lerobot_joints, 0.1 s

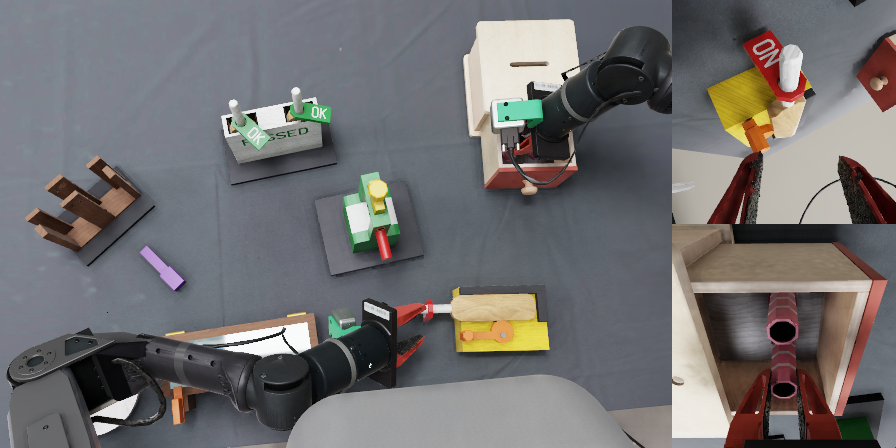R joints 30 137 -85 -1 -71 -33, 485 -249 96, 2 26 -97, -99 10 0, 20. L joints 4 152 -36 -104 -64 -2, 235 -53 115, 26 -77 -58, 87 -8 49, 41. Camera 211 64 921, 22 -3 -98, -12 -99 0
{"right_j1.pos": 29.6, "right_j2.pos": 137.1, "right_j3.pos": -85.3, "right_j4.pos": -1.3, "right_j5.pos": -70.9, "right_j6.pos": -32.9, "right_grip.pos": 20, "left_j1.pos": 3.8, "left_j2.pos": 151.8, "left_j3.pos": -36.2, "left_j4.pos": -103.9, "left_j5.pos": -63.7, "left_j6.pos": -2.0, "left_grip.pos": 42}

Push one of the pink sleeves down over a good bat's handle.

{"right_j1.pos": 31.9, "right_j2.pos": 136.4, "right_j3.pos": -84.2, "right_j4.pos": 0.3, "right_j5.pos": -72.0, "right_j6.pos": -32.2, "right_grip.pos": 0, "left_j1.pos": 3.8, "left_j2.pos": 151.8, "left_j3.pos": -36.2, "left_j4.pos": -103.9, "left_j5.pos": -63.7, "left_j6.pos": -2.0, "left_grip.pos": 42}
